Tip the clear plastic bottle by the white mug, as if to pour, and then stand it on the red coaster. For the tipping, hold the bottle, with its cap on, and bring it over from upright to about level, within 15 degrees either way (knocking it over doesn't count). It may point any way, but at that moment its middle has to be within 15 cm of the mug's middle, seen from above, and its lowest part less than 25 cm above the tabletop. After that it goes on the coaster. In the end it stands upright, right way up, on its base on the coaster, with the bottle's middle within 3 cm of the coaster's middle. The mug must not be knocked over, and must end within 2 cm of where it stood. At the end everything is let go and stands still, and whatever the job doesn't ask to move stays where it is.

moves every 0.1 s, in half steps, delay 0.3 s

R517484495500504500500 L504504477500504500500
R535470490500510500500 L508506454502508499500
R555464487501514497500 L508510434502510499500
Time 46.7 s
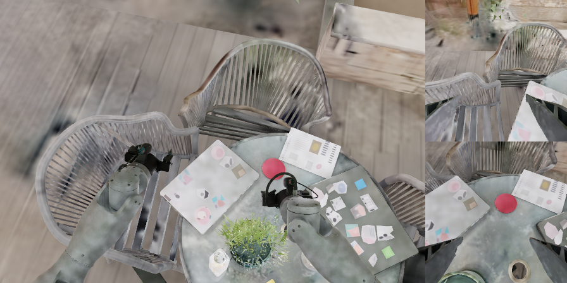C563 R554776346498582558600500503082e603731246 L460775381523557579597497475083e403754265

R564468481501514497500 L508512428503510501500e449474451
R558474479499512498500e527444464 L507512435503510501500e452470461
R559482475499512498500e525440460 L506514433501510502500
R565482474501512497500 L511512429500512500500
R570484470501514497500 L511510425501512502500
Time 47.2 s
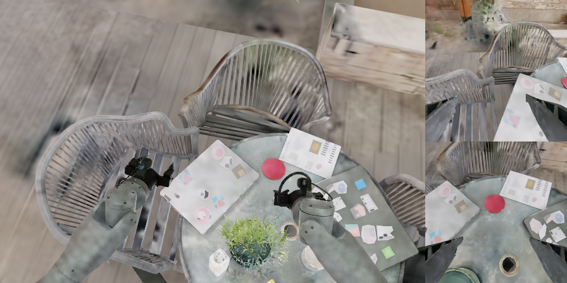C563 R563770342502582557600501495082e607724241 L462776369529555579595497468083e396752257

R548492479499510498500 L504508451501508502500
R547494477499508498500 L508510450500508500500
R554494472500510500500 L510508438502510499500
R570492466499514496500 L515512423502512499500
R546496475497510497500 L508510450501508502500
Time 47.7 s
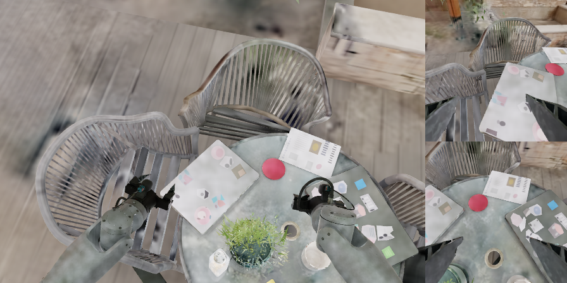C563 R576766337508581557599501485082e611711232 L464778354535554577592497460083e387745247

R544496474499510498500 L510510449501508502500
R553498471500512500500 L515506440502510499500
R569498462497514497500 L519514424500512500500
R548498475497510497500 L511510451500508500500
R548496475499510498500 L514510449500508500500
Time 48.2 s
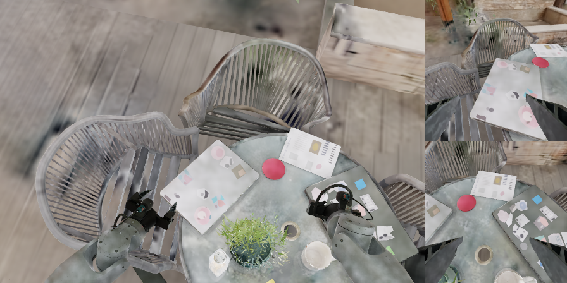C563 R587764331512581557597502477082e611699224 L467779340541552575588498453083e382738240

R552498469500510500500 L520506441502510499500
R568498460499514496500 L524514426500512500500
R548496475499510496500 L514512449500508500500
R545496473499510498500 L519512450500510500500
R551498467500512500500 L527510442502512499500
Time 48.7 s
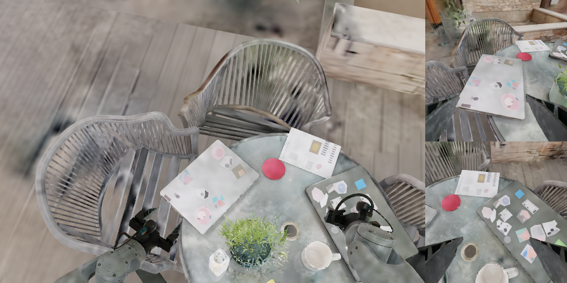C563 R600764324518582555595501468082e609686217 L471781325548550572584499446083e378730235

R566498461499514498500 L534514428499514498500
R544496474499510498500 L521510451497508499500
R543496472499510498500 L525510456500508500500
R551498467500512500500 L538510449502512499500
R564498460500516500500 L545514435499512496500
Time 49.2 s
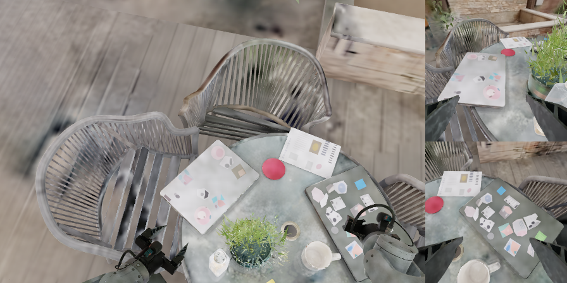C563 R612764317523582553591500459082e606678212 L477783312554549568579499438083e376726233

R543496472501510497500 L529508459499508498500
R537496475501508497500 L532508466499508498500
R538498472500508500500 L538508466501508497500
R542498470500510500500 L538510466501508497500
R535498475500510500500 L530508473501508497500
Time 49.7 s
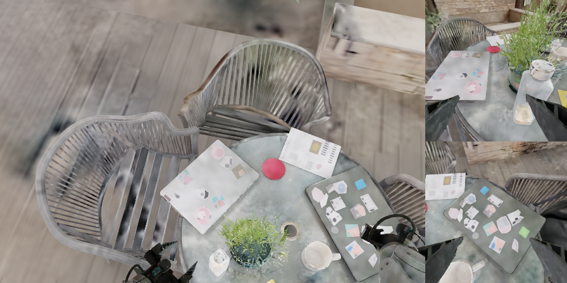C563 R622764309528582551588500452082e603673208 L485786300560548564573500431083e377728230

R522498485 L518506484
R517498489 L515506490
R515498488500504500500 L518504491500502500500
R516498487 L517504489500504500500
R513498490 L514502492
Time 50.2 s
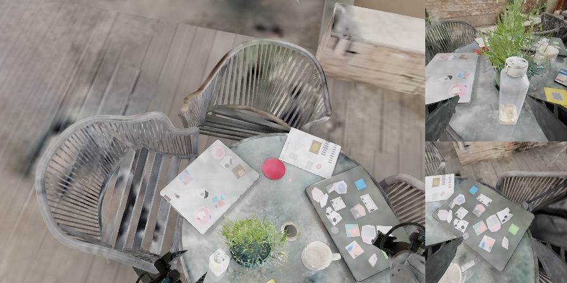C563 R629764304530582549585501447082e601670206 L492788294564546561569500427083e380733227

R512498491499504498500 L512504493
R512498493 L512502493499502498500
R509500494 L510504494
R510500492 L510502494500504500500
R510498492502502499500 L510502494
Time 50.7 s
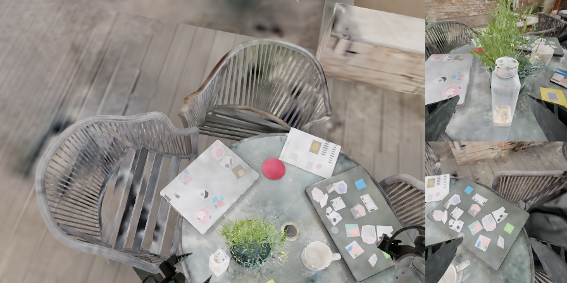C563 R632764302532582547583500444082e600670205 L495788292566546560567500426083e382736226

R507498497 L506502498
hold
hold
hold
L521512511500504500500
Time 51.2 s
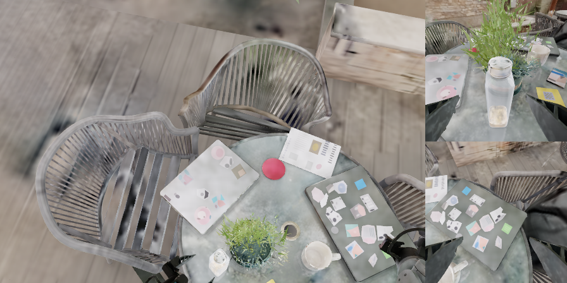C563 R633764301533582548583500444082e600669205 L497789291567546559566500425083e384739226

L541526522502508499500
L551530536502506499500
L549530537
L534514525
L524510516
L522514517
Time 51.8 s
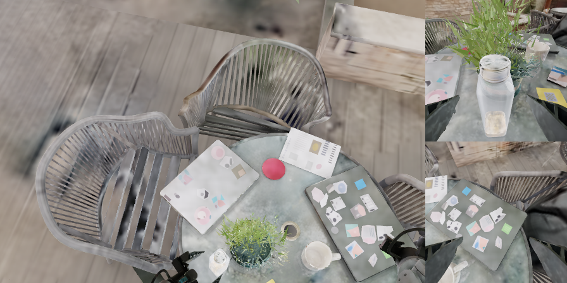C563 R633764301533582548583500444082e600669205 L505794295569546556562500422083e389747227

L516508513499502498460
L507502506501502497460
L501500502502500499467
L498500501501500502486
L498500501500500500487
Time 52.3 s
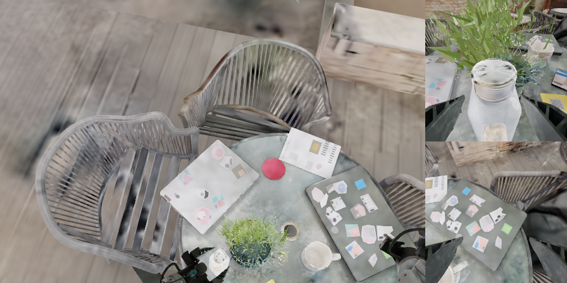C563 R633764301533582548583500444082e600669205 L510797299570545555562500421060e396754229

L498500501500498500487
L496486500
L494472500
L486458503500502500490
L479452506500506500490
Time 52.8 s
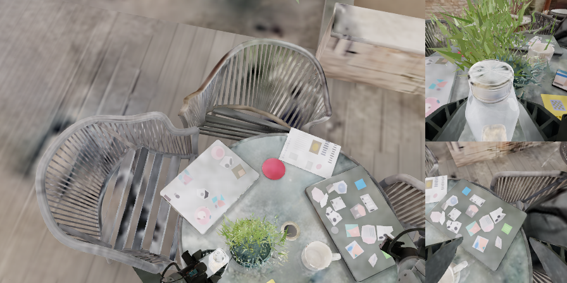C563 R633764301533582548583500444082e600669205 L510797299570545556562500422049e395753229

L485468506
L493488505
hold
hold
hold
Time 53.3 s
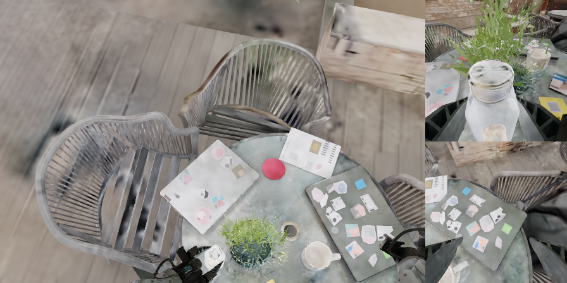C563 R633764301533582548583500444082e600669205 L507789300571545554560500420049e391749231

L483490517501508497490
L466484535503516497490
L452480558506516500490
L451480562504516500490
L458480557504514500490
L464480561503512503490
L470478566503512501490
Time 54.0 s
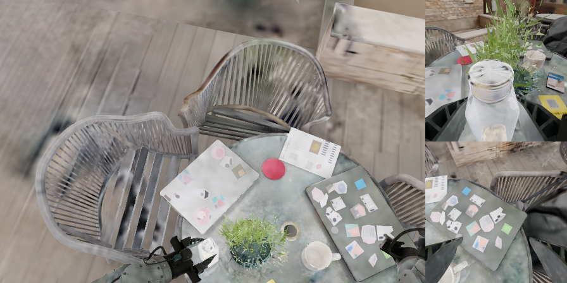C563 R633764301533582548583500444082e600669205 L501786306578543545551498414049e386743237

L470474576503510501490
L480482553503506501490
L491480553503506503490
L498478559501510502490
L499468578503510501490
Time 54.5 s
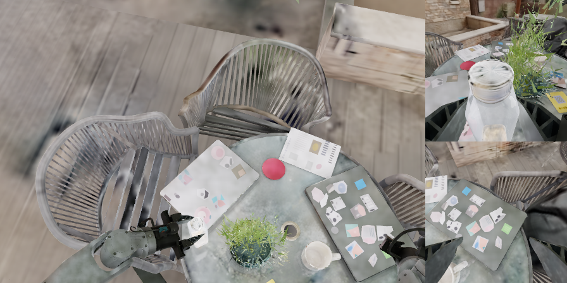C563 R633764301533582548583500444082e600669205 L494781320583543536541499409049e383739246

L501478551
L513478549501504502490
L525480552497508503490
L530466570501508502490
L521476548
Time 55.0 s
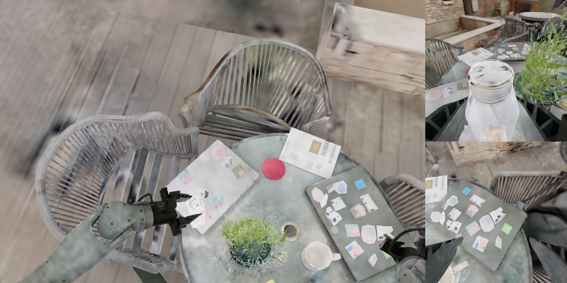C563 R633764301533582548583500444082e600669205 L493776333584545530534500406049e387742256

L531478540501504502490
L544482541498508505490
L555470551501508504490
L536478537
L543482526500504504490
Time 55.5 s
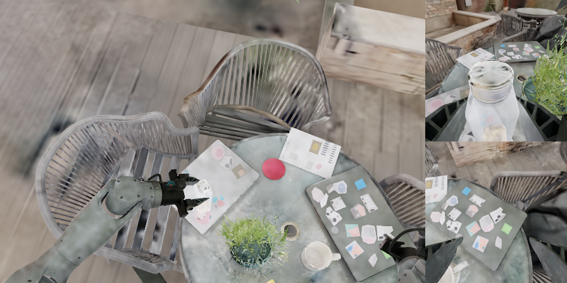C563 R633764301533582548583500444082e600669205 L499771344584548524528499404049e395745269

L554486528497506508490
L569474533500508504490
L544482525
L548486518500502504490
L560490517497502510490
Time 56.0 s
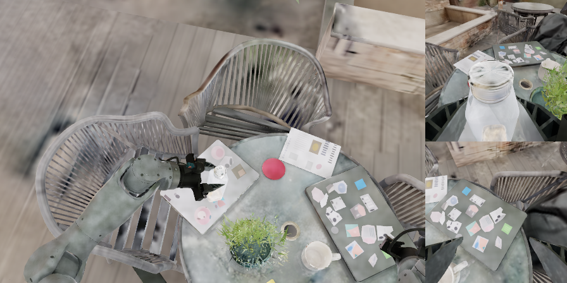C563 R633764301533582548583500444082e600669205 L511766353583553520523500403049e407744283

L578480517499506509490
L550486512500504504490
L552488505502504506490
L562492504504506509490
L579484499506510510490
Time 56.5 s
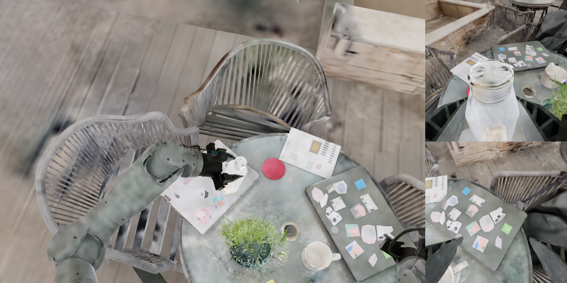C563 R633764301533582548583500444082e600669205 L525763358580557517520500402049e419741294

L552490501505506507490
L552494495507506508490
L561498491509508512490
L580492484511512511490
L552494490507508508490
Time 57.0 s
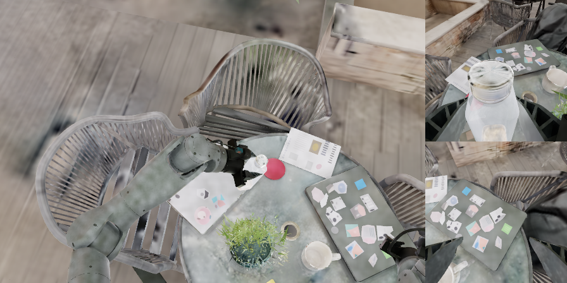C563 R633764301533582548583500444082e600669205 L538761359577562515516505401049e431736300

L548498485510508509490e534470515
L557500480513510512490e543466515
L572498469516516513490
L549498483509510507490
L547502477509508507490
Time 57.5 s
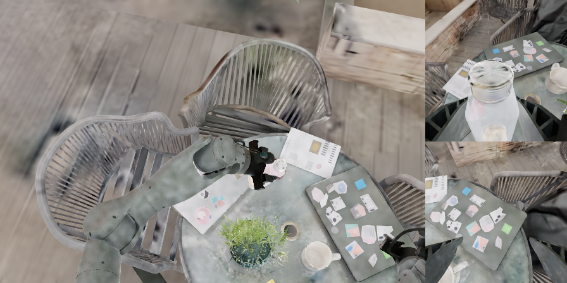C563 R633764301533582548583500444082e600669205 L552761355572568515508514401049e442730304

L553506471511510511490
L568506454513514512490
L543502472510508509490
L540506469509508507490
L546512465513508510490
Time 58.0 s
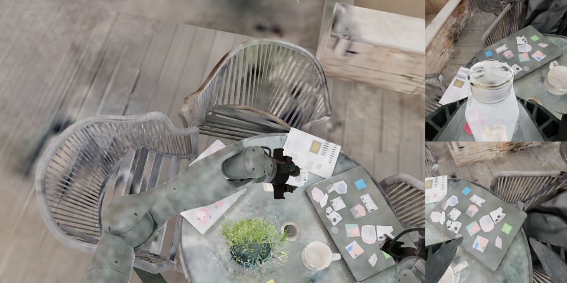C563 R633764301533582548583500444082e600669205 L566761349567572515496524403049e453725306

L559514447513512512490
L538506466509508507490e533480496
L533508470511508506490e527478498
L534514465517512510490
L531510464512512508490
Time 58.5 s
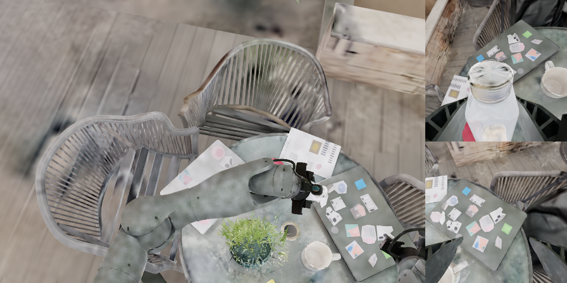C563 R633764301533582548583500444082e600669205 L577763339563576516486531406049e464722304

L524506473513512506490
L523510476518514508490
L520508475513510506490
L517504478513510506490
L513506484517514506490
